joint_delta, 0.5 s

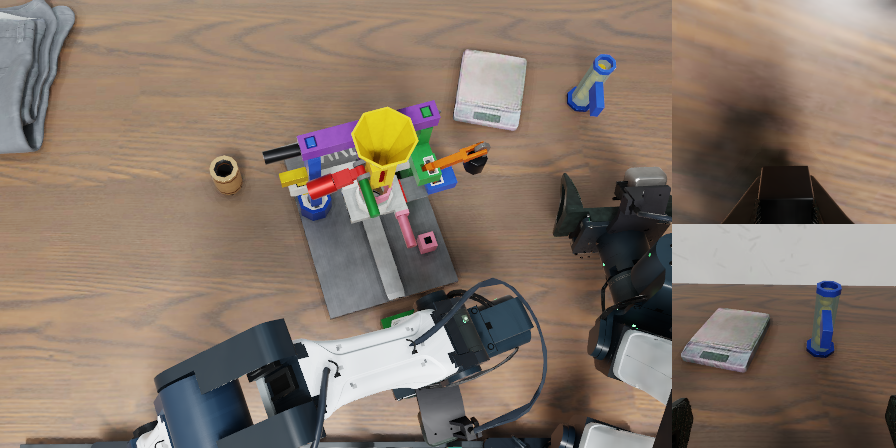R joints -19 83 12 56 -21 -6, 351 -308 138, 97 4 -23, 4 -100 1, 91. L joints -70 112 72 -50 1 94, 122 -72 34, -1 1 -100, -30 95 1, 18. Camera 22 38 925, 33 0 -95, 0 -100 0

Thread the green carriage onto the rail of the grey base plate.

R500500500500500500501 L522520517503495528482
